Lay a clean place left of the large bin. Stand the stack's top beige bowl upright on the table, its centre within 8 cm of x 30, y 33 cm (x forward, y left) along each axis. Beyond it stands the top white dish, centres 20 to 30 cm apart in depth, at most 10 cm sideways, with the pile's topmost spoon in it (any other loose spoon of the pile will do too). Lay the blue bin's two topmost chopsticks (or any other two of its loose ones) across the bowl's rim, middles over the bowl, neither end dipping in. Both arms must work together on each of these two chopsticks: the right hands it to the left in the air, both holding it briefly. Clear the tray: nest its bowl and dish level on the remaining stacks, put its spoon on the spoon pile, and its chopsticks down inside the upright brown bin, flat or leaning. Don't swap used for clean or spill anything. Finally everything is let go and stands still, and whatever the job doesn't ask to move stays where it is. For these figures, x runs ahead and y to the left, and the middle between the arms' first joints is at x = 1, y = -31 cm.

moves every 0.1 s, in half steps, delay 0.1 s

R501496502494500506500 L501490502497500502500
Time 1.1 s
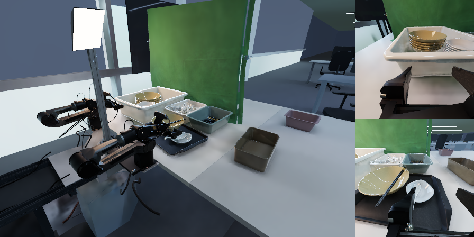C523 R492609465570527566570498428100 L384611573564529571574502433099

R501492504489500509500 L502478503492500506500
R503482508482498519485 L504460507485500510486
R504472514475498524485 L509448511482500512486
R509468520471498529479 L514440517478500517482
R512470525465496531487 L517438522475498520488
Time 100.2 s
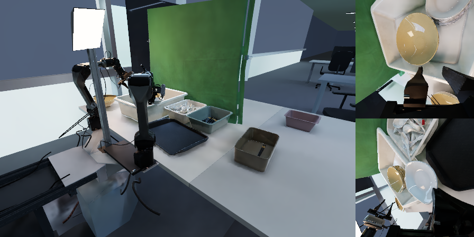C523 R455590531501579561497561421003 L404583603539585535437553443049

R448502573501492494498
R449508575501492494498
R451520574502494496498
R451528571504494495498
R455536566504494495498
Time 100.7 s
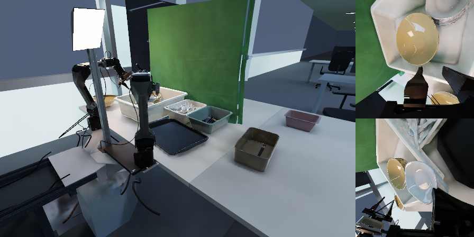C523 R445592544499580560502560420003 L404583603539585535437553443049

R459540564507492496498
R466540554508494497498
R472540545508494497498
R481534532508496497498
R487532523508496497498
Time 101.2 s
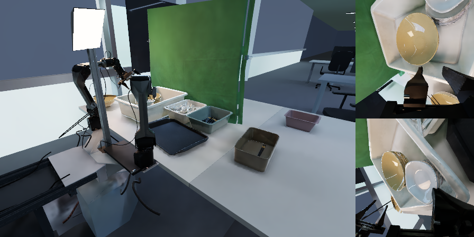C523 R438602553498581559505559420003 L404583603539585535437553443049

R490528517506498498498
R492528510
R493520507
R493512507
R493508507
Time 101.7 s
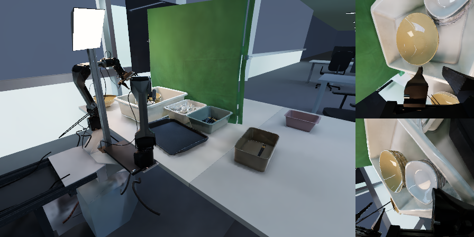C523 R438606554498580560505560420003 L404583603539585535437553443049

R493506507503496498498
R493506507503496498498
R493508507503496498498
R494506506503496498514
R497504502502498499512
R500480493502500499508
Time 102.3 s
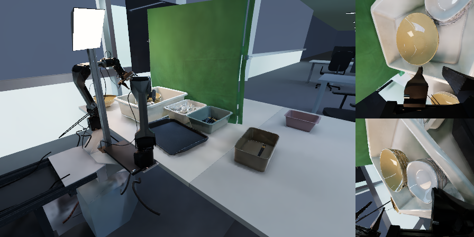C523 R437606555498579562506562421010 L404583603539585535437553443049

R500460483
R503440479499500498521
R504426481500502500521
R504426485500500500512
R500436486
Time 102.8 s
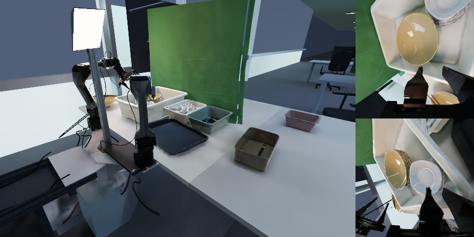C523 R437599553499579562508562422034 L404583603539585535437553443049

R499454488
R499462488499500503515
R499466491499500503515
R500466493499500503508
R498466494
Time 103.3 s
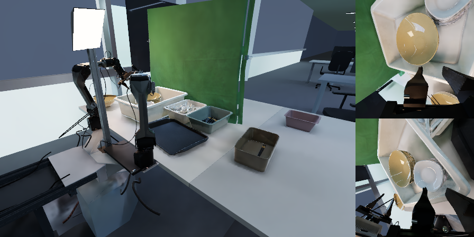C523 R437593553499579562508561422049 L404583603539585535437553443049

R500466493
R500468493
R500468493
R500474493
R500480493
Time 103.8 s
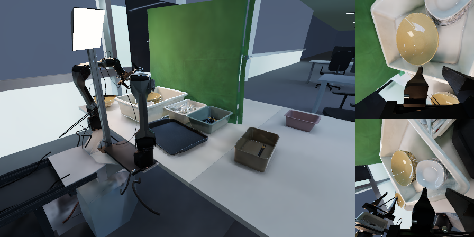C523 R437588553499579562508562422050 L404583603539585535437553443049

R500486493
R498486494
R500486493
R500486493
R499488496
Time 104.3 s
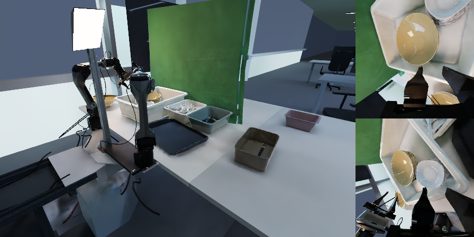C523 R437588552498579561508561421050 L404583603539585535437553443049

R501492497
R499496498
hold
hold
hold
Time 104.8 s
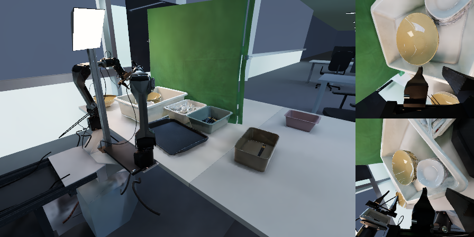C523 R437586552498579561508561421050 L404583603539585535437553443049

hold
hold
hold
hold
hold
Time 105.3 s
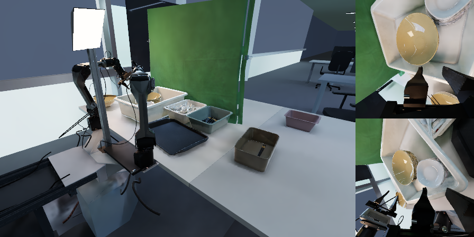C523 R437586552498579561508561421050 L404583603539585535437553443049

hold
hold
hold
hold
hold
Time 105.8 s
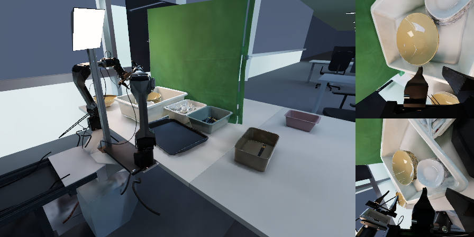C523 R437586552498579561508561421050 L404583603539585535437553443049

done
